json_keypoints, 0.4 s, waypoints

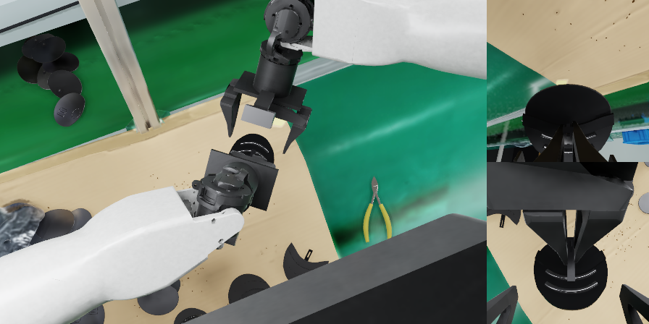R 449 -121 160, -45 40 -80, 65 76 1, 87. L 419 -91 140, 44 -37 -82, 65 76 1, 7. Camera 150 30 989, 31 -13 -94, -38 -92 0
{"right": {"points": [503.8, -168.6, 255.7, 414.5, -161.2, 159.5, 484.5, -79.8, 160.7]}, "left": {"points": [365.9, -46.5, 237.9, 427.5, -80.5, 139.8, 410.2, -100.9, 139.7]}}

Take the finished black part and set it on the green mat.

{"right": {"points": [485.1, -149.6, 222.5, 394.9, -143.9, 126.8, 464.7, -61.1, 127.2]}, "left": {"points": [365.9, -46.5, 237.9, 426.2, -82.1, 139.8, 411.6, -99.3, 139.7]}}
